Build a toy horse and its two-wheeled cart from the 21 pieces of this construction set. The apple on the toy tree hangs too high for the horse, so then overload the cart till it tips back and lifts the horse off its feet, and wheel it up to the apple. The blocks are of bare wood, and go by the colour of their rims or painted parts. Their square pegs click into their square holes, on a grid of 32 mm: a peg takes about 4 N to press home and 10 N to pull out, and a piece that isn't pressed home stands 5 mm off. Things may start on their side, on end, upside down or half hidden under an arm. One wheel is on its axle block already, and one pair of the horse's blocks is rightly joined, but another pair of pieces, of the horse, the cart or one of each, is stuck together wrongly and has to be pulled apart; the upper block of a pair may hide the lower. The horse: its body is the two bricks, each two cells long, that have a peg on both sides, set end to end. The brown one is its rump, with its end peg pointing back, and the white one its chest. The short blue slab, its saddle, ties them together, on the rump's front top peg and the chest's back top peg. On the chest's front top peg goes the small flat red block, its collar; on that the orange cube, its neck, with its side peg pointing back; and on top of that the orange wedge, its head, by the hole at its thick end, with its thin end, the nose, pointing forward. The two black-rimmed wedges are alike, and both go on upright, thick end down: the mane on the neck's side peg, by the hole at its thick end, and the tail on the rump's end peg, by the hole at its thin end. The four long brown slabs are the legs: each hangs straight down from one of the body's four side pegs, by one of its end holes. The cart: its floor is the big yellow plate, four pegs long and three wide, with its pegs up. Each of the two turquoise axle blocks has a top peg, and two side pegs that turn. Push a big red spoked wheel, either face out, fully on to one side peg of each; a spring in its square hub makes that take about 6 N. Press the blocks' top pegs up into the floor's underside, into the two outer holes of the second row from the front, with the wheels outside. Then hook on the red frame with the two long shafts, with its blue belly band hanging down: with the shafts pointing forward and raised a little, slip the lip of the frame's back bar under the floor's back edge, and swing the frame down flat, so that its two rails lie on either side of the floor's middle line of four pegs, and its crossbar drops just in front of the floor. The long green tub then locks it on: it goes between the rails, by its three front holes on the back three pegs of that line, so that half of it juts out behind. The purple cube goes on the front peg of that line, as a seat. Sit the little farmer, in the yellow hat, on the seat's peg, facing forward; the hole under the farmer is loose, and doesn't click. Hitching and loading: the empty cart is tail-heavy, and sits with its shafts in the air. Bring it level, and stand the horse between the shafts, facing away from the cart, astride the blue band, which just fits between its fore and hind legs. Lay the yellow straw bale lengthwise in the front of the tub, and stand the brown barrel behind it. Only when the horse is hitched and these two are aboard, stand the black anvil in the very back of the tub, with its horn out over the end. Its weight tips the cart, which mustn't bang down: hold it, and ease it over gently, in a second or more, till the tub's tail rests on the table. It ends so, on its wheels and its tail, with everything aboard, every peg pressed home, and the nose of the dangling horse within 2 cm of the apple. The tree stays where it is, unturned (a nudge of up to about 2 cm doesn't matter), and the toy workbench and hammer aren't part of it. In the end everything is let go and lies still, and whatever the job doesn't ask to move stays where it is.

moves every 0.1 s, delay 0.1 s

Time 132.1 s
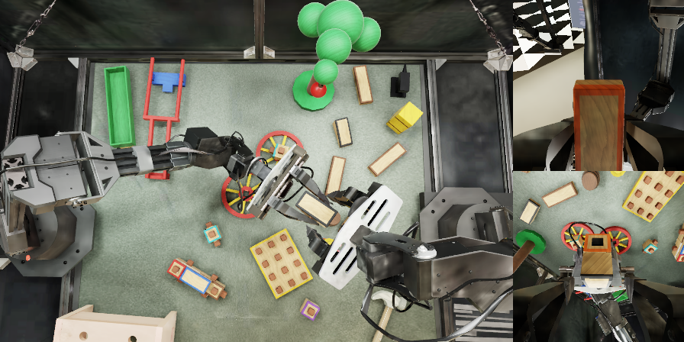C581 R526648257473592528560493580053 L529657256577475442441506419031

R501502500
R501502500
R502503500 L500498500
R501502500 L500498499
R501502500 L500497500
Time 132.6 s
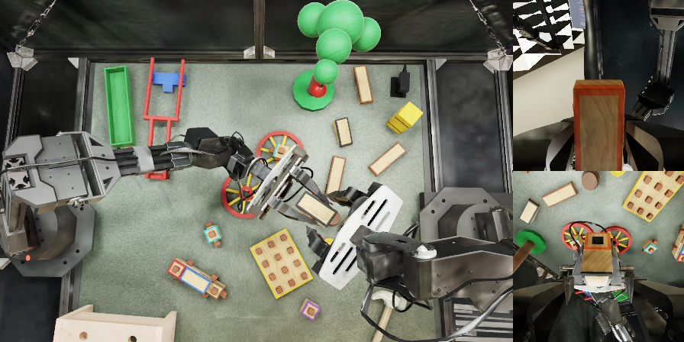C581 R526648257473592528560493580053 L529657256577474442441505419031

R502502500
R502503500
hold
hold
hold
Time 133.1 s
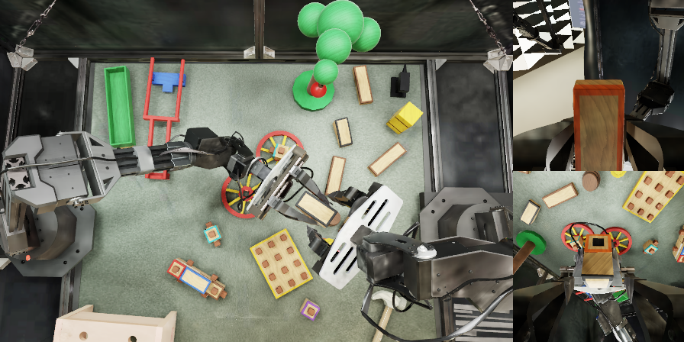C581 R526649257474592528560493580053 L529657256577474442441506419031

hold
R500493501
R499486500
R498475500
R497469501
R493468516500504505500
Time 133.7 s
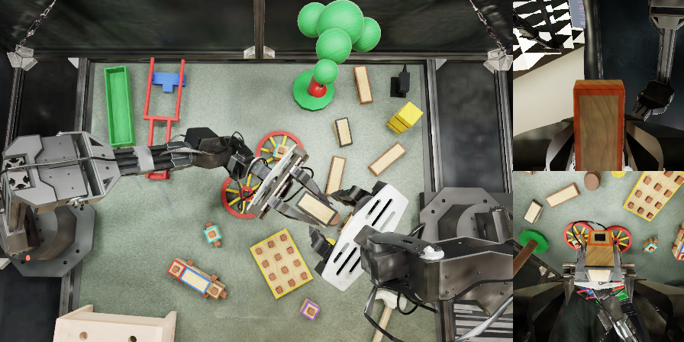C581 R527642257474592528560493580053 L529657256577474442441506419031

R490468532500510509500
R489470550500515512500 L499494499493500507490
R489472560500518514500 L498487497486500514490
R492477554500516513500 L496484496477499521490
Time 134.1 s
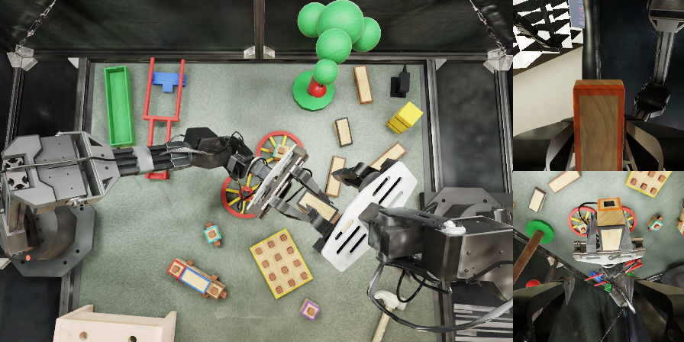C581 R524634270468589531571501571053 L529656257579476444441494419031

R496481546501514511500 L494485492471499526490
R497487528501508507500 L492491491468499528490
R498491514501504504500 L491494492467498527490
R498493506 L489500494466496527490
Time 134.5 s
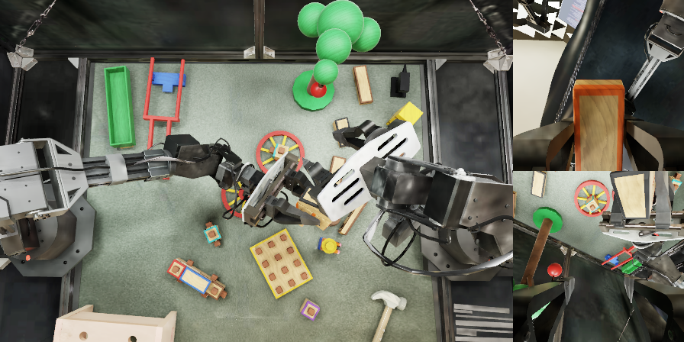C581 R524631281465587536578506562053 L528652256587484453452447430031

R498494504 L488502496465495527490
R498494505 L487506495464495526490
R498494505 L487509496464494525490
R499496503 L485512496463493524490
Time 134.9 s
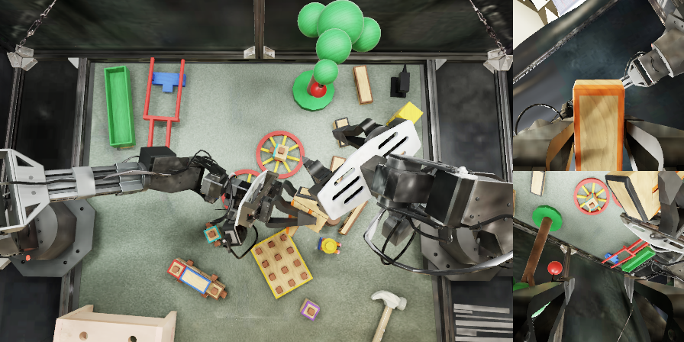C581 R523630281464586536578507562053 L524653255593494463479411460031

R500498503 L484515496463492524490
L482516496463491523490
L482518496463491522490
L481519496462490521490
